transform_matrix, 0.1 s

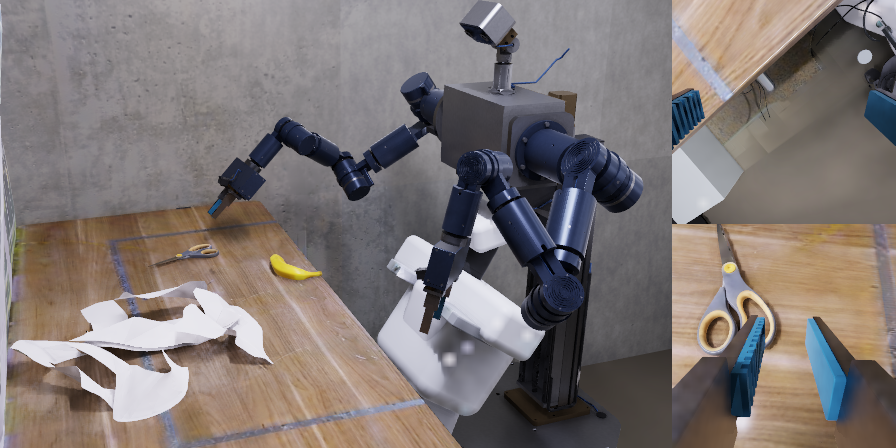R 639 -402 96, 70 6 -71, 8 -100 0, 23. L 390 436 122, 25 1 -97, -64 -75 -17, 92. Camera 1039 1677 825, -32 -88 -34, -94 34 0
right matrix: 0.707 0.077 0.703 0.639 0.053 -0.997 0.056 -0.402 0.705 -0.003 -0.709 0.096; gripper: 0.023
left matrix: 0.731 -0.636 0.248 0.390 -0.659 -0.752 0.013 0.436 0.178 -0.173 -0.969 0.122; gripper: 0.092

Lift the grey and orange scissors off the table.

right matrix: 0.741 0.095 0.665 0.696 0.069 -0.996 0.065 -0.396 0.668 -0.002 -0.744 0.091; gripper: 0.021
left matrix: 0.731 -0.636 0.247 0.390 -0.659 -0.752 0.014 0.436 0.177 -0.173 -0.969 0.122
